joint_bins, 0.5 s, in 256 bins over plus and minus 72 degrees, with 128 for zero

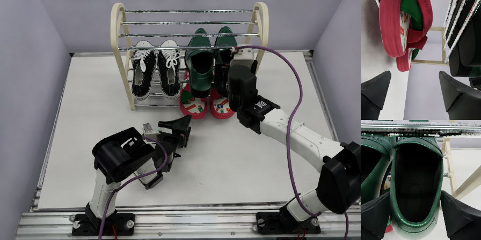R joints 34 88 67 6 35 6, 434 -123 267, 98 -3 -22, -2 -100 4, 73. L joints -48 116 26 85 -33 -94, 336 23 97, 96 -27 -8, 8 0 100, 72. Camera -144 44 952, 50 0 -87, -1 -100 -1

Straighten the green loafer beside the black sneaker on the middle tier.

128 128 128 128 128 128 93 128 128 128 128 128 128 211
